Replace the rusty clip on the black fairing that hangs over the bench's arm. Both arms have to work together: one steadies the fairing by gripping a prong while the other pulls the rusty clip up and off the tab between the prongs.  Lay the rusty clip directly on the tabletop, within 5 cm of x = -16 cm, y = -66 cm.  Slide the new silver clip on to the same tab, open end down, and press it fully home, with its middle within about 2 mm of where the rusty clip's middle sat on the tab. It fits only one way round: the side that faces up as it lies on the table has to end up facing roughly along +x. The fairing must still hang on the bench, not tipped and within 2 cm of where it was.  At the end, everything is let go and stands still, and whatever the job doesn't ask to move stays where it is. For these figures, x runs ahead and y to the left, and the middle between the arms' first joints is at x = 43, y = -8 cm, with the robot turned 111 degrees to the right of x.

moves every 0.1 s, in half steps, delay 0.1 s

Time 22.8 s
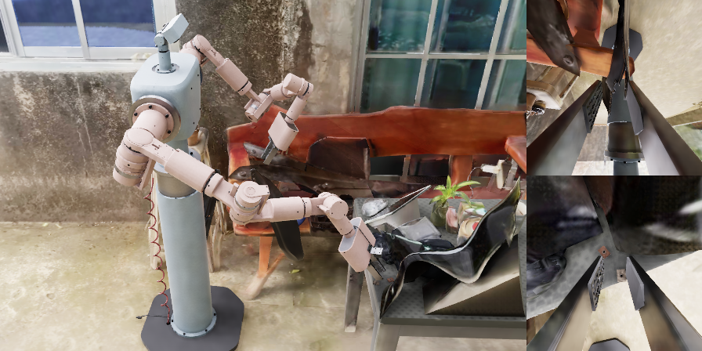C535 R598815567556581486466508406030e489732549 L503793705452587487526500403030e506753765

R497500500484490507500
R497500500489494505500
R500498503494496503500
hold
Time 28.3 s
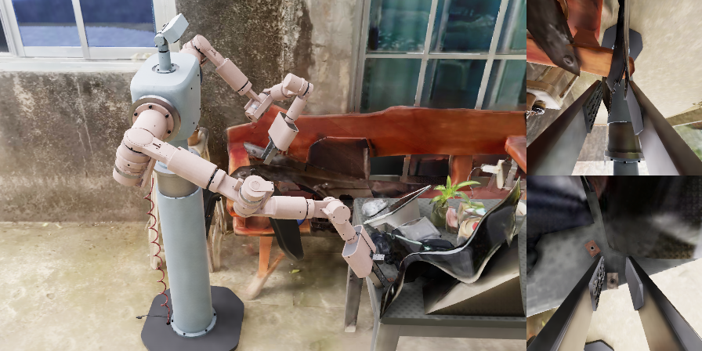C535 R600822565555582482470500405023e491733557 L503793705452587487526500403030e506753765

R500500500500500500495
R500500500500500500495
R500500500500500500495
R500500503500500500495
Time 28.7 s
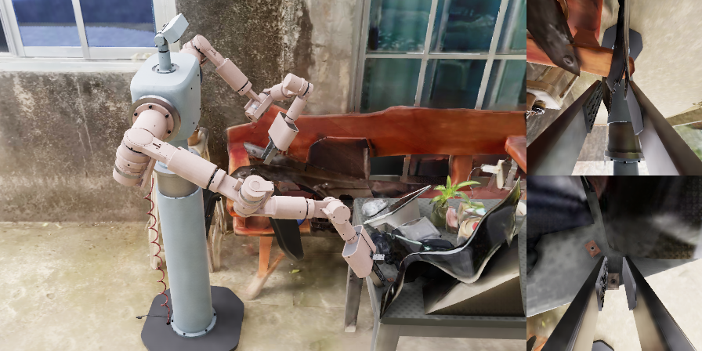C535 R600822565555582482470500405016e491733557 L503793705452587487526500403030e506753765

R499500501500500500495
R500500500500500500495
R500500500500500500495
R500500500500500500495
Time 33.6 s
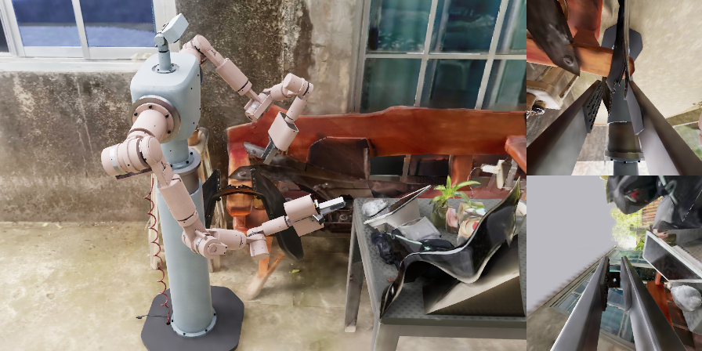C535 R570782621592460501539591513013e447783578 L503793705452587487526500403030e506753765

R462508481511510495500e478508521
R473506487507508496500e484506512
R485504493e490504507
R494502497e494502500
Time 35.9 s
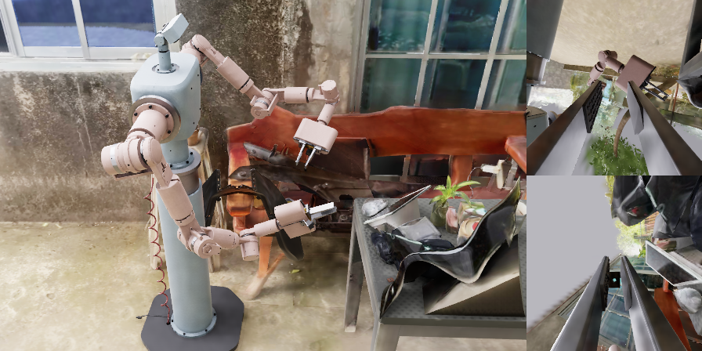C535 R564784618591458494542589516013e443785582 L544780677464533413592527472030e506751764

L614482480470442562500e500496492
L612492487469442566500e499498490
L605502491470446570500e496502490
L594514491469450572500e496500487
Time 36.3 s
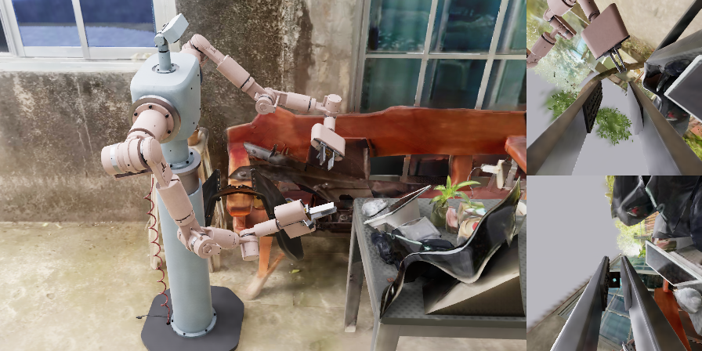C535 R564784618591458494542589516013e443785582 L567779674496503400575566499030e506750762

L581522489467454573500e496502484
L563530481466460574500e496498484
L544538474466468574500e497498486
L528540465465472576500e495500483
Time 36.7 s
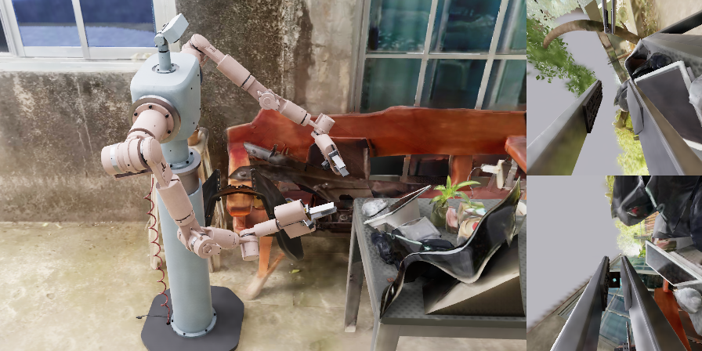C535 R564784618591458494542589516013e443785582 L582783670530486406530595495030e505749759

L507544452466478574500e498492480
L491534439467484573500e498492483
L480520427468488567500e499494487
L469506422466492563500e497496486
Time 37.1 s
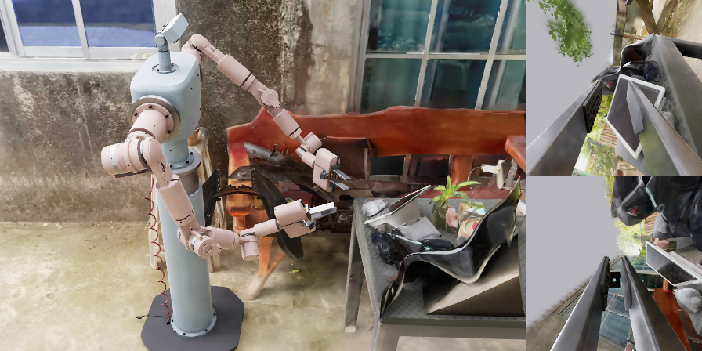C535 R564784618591458494542589516013e443785582 L579793657551487415474592470030e505749755

L459500417469496560500e499496484
L451492414472502555500e499494484
L448480417472504549500e499496484
L448474425477504542500e499496487
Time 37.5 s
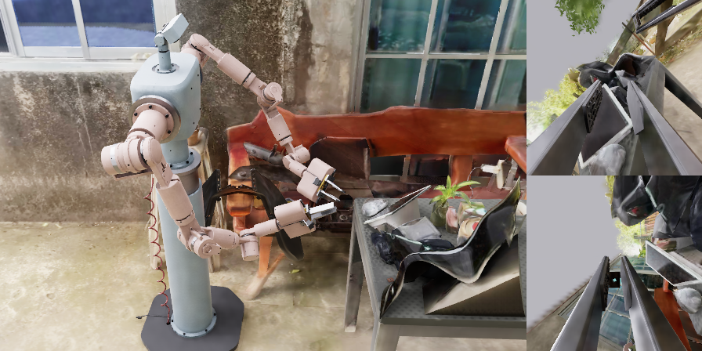C535 R564784618591458494542589516013e443785582 L569791640555491417442568454030e505748753

L450470431479506536500e500496489
L456468443482508531500e499496490
L463472453485506522500e500496492
L472478465490504515500e499498493
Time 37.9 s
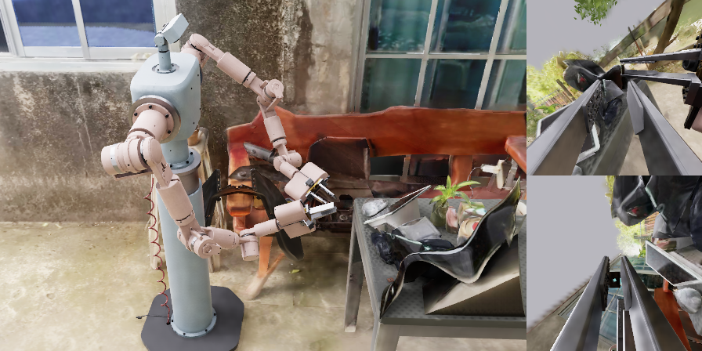C535 R564784618591458494542589516013e443785582 L561785629553492416428549450030e504747751

L483488480494502511500e500500497
L494494494e500500500
hold
hold
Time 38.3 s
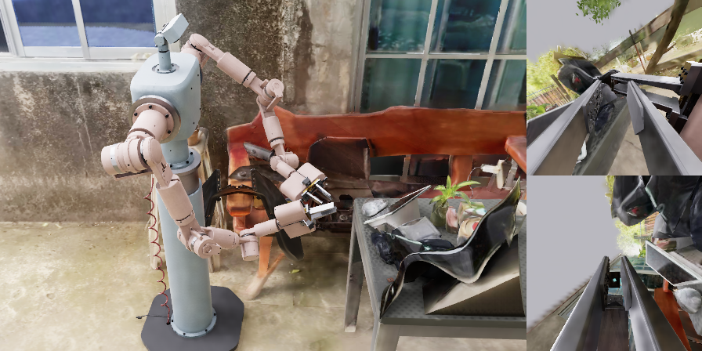C535 R564784618591458494542589516013e443785582 L559784627553492415426545450030e504747750

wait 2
L501500499500500500495
L504500499500500500495
L504500499500500500495
L504500499500500500495
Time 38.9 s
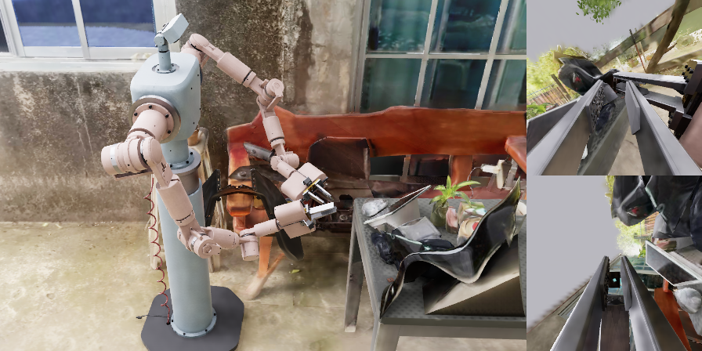C535 R564784618591458494542589516013e443785582 L560784627553492416426545449023e504747750

L503500497500500500495
L503500497501500499495
L501500496500502500495
L501500496500502500495e493512501
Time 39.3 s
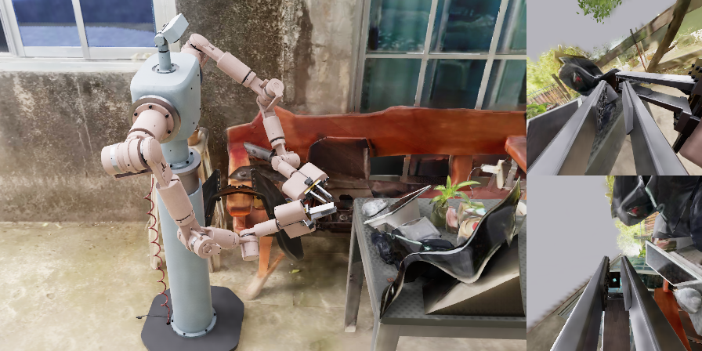C535 R564784618591458494542589516013e443785582 L561784627553492416426544449017e504747750

L501500496500500497495e491514503
L503500497499498499495
hold
L501498496
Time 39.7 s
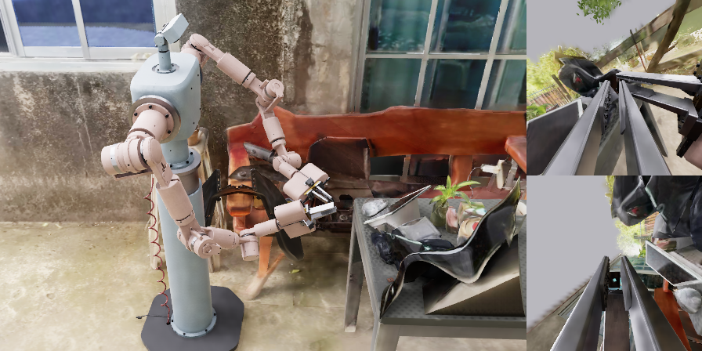C535 R564784618591458494542589516013e443785582 L561784626553492416427545449009e503748749

L501498496
L501500496
L500500494
L501500496
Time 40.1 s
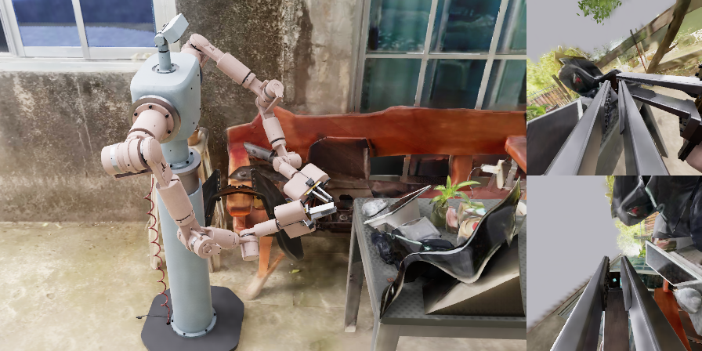C535 R564784618591458494542589516013e443785582 L562783625553491416427545449009e503748749

L501500496e496508504
L501500496e494510506
hold
L501500499
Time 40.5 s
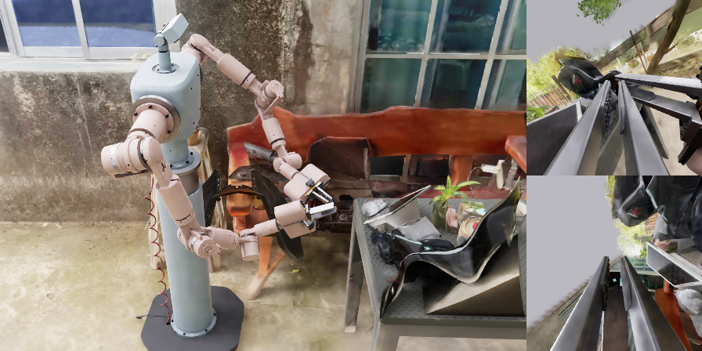C535 R564783617590458493543589516013e443785582 L562783624553491416427545449009e502749748

L501500496
hold
hold
hold
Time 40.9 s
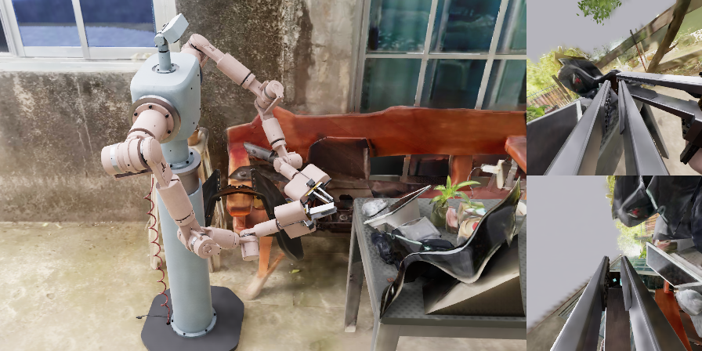C535 R564783617590458493543589516013e443785582 L563783624553491416427545449009e502749748

hold
L499500501
L497500503
L499500504
L499500504
L497500506
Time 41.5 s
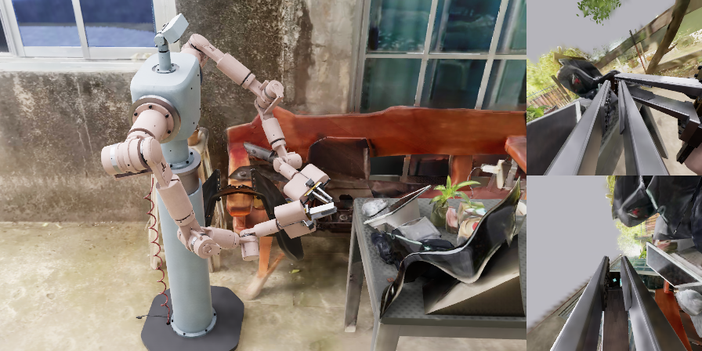C535 R564783617590458493543589516013e443785582 L562783624553491416427545449009e502749749

L497500506
L499502504
L497502503500500500507
L496502501500500500507
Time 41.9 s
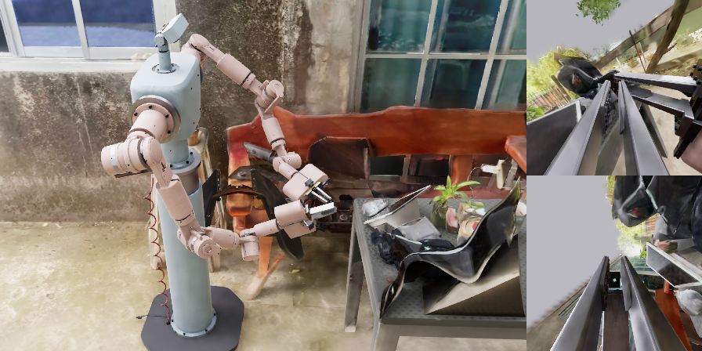C535 R564783617590458493543589516013e443785582 L561784625553491415426546450014e502750750

L496502501e496510510
Le494512508
hold
hold
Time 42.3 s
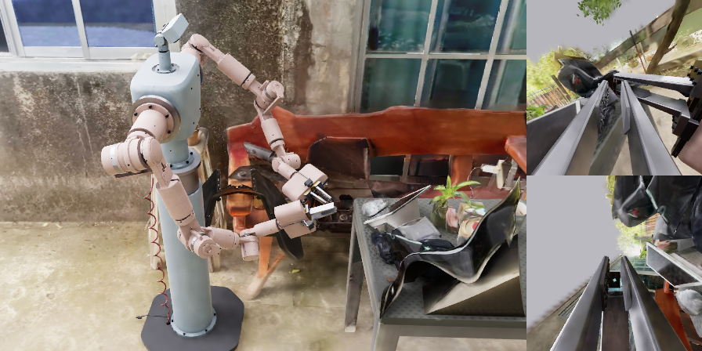C535 R564783617590458493543589516013e443785582 L561784625553491416427545449015e502751751

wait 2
L501500499
L501500496
L500500494
L500500494
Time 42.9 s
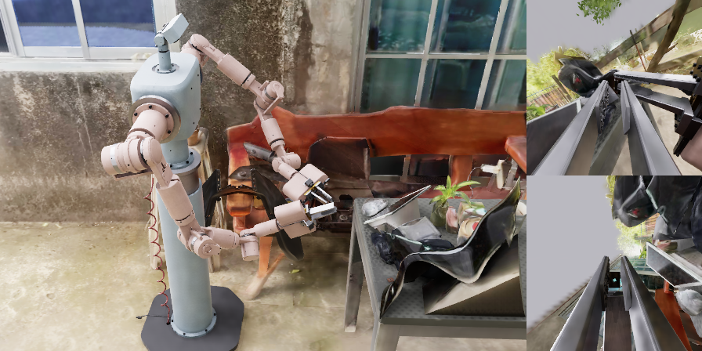C535 R564783617590458493543589516013e443785582 L561784625553491416427545449015e502751750

L499500496
L501500496
L501500496
L501498496
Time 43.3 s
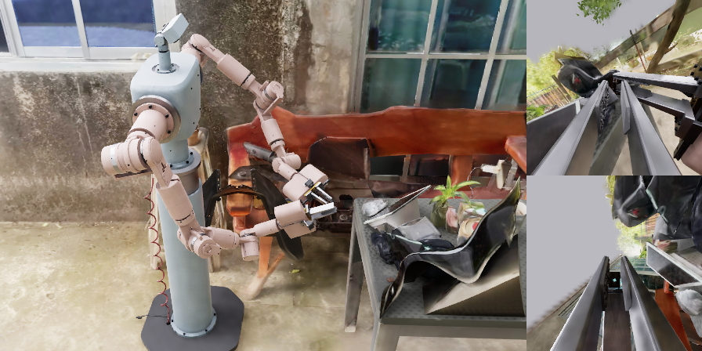C535 R564783617590458493543589516013e443785582 L561784624553491416427545449015e501751749

L501498496
hold
L501500496500500500495
L501500496501500501495
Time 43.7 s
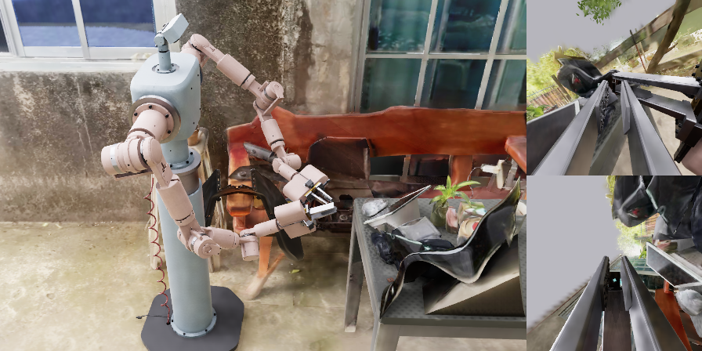C535 R564783617590458493543589516013e443785582 L561784623553491416427545449012e501751749

L501500496e496508501
L503498497e494508500
L503500497
hold
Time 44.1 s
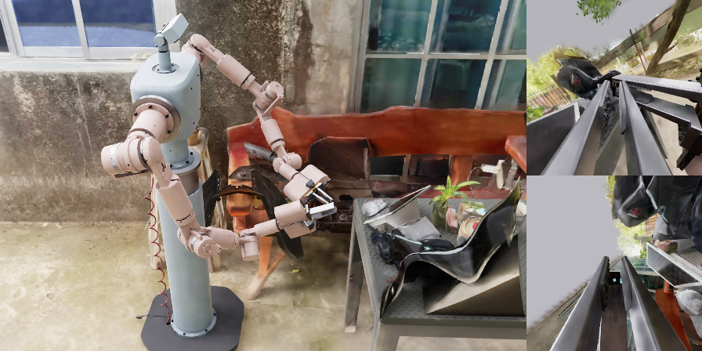C535 R564783617590458493543589516013e443785582 L562783622553492416427545449010e501752749

hold
hold
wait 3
L500502500500500500495
L500502500500500500495
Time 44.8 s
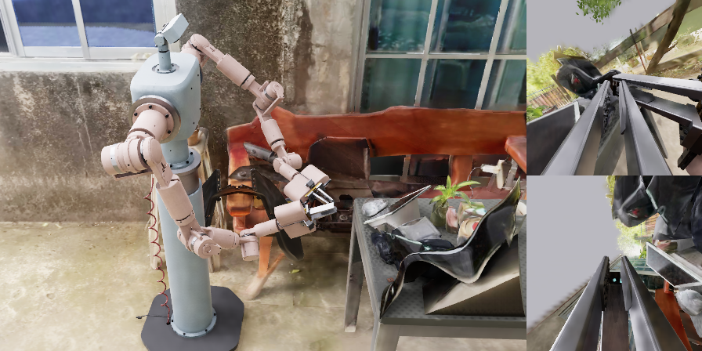C535 R564783617590458493543589516013e443785582 L562784622553492416427545449005e501752748

hold
hold
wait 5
R500500500500500500514
R500500500500500500514
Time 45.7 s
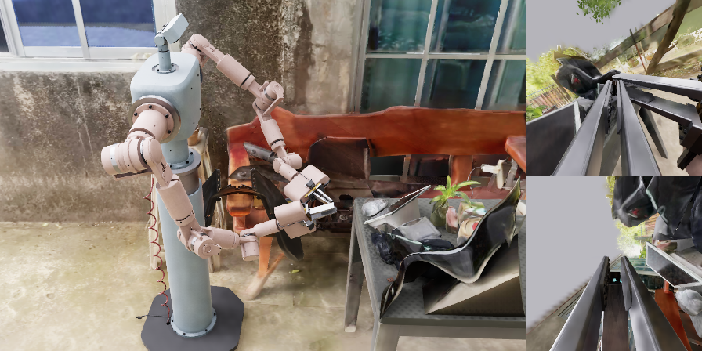C535 R564783617590458493543589516021e443785582 L562784622553492416427545449005e501752748

R500500500500500500506
hold
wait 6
R508510459e501502472
R522526370e502502412
